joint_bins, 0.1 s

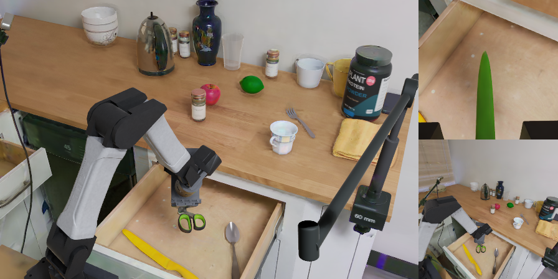R joints -19 123 58 -1 -35 -42, 388 -55 -48, 50 43 -75, 54 -83 -12, 18. Camera -402 -511 842, 73 34 -59, 43 -90 0

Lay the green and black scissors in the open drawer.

128 142 130 141 128 128 0
